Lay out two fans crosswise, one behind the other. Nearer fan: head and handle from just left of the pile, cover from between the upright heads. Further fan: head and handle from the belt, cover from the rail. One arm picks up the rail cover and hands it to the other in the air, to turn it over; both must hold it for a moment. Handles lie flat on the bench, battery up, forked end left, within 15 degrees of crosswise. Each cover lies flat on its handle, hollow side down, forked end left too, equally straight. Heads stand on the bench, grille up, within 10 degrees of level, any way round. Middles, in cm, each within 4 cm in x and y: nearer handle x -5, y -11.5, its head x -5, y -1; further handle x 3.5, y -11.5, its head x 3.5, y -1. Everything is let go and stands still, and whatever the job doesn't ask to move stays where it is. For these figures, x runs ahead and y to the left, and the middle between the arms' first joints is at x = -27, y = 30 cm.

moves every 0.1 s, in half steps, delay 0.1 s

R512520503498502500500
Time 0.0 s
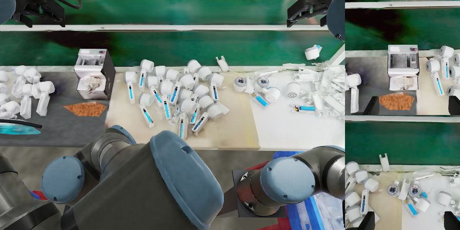C560 R591587373501589546600499501087 L414587373503588547600498498088

R524540504496506500500
R549578510492512501500
R563602513488516501500
R577624516486518501500
R579628516486518501500
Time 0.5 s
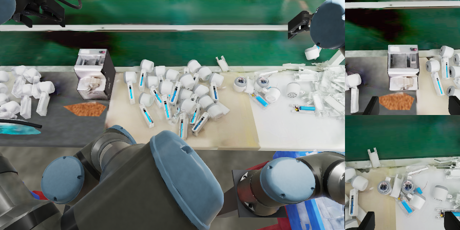C560 R601602375504591541600499493087 L414587373503588547600498498088

R581630516486518501500
R581630516486520501500
R581630516488520499500
R581632516488520499500
R581632516488518497500
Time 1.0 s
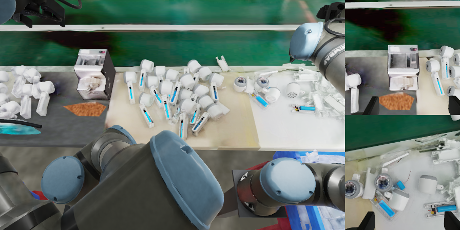C560 R619631379509595531598498478087 L414587373503588547600498498088

R579632516486520499500
R574630516488518497500
R570628517490516499500
R549606514494510498500
R533584511496506500500
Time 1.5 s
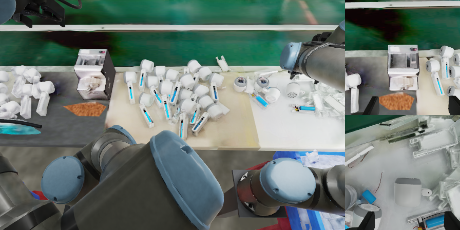C560 R636661383514597520594494465087 L414587373503588547600498498088

R512542505
R508518501
hold
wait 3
R502522504500504498500
R507544508498506498500
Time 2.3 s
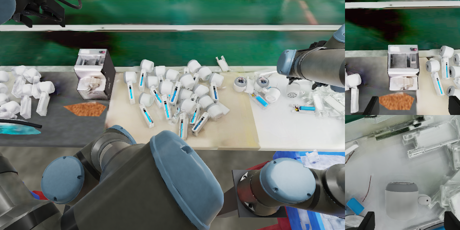C560 R639669384514597519593493464087 L414587373503588547600498498088

R509558509498506498500
R509556507
R506546506
R506540504
R504534506
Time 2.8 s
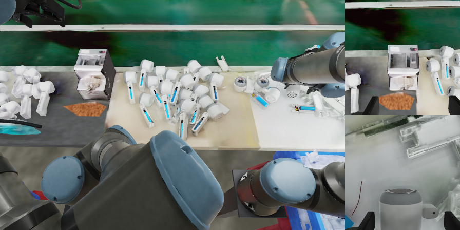C560 R641680386516597518592492461087 L414587373503588547600498498088

R506534506
R502520502500500500460
R502508500500500500460
R500500498500500500460
R500500500500500500460
